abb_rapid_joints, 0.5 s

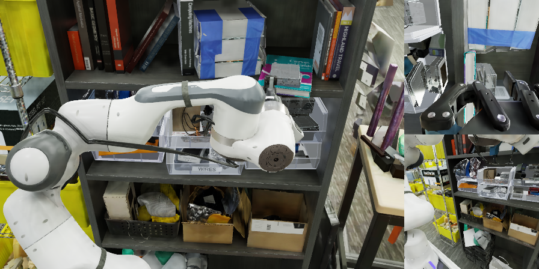R joints -117 -44 52 -128 122 98 -6, 532 -315 820, 100 3 -4, 4 -1 100, 38. Camera -408 -273 1285, 82 12 -56, 15 -99 0
MoveAbsJ [-117.0,-44.2,51.5,-128.1,122.3,98.3,-5.7], vmax, fine, tool0;
g_MoveTo 37.6;

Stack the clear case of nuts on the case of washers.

MoveAbsJ [-112.1,-50.0,50.6,-136.4,119.1,95.7,-7.5], vmax, fine, tool0;
g_MoveTo 37.7;
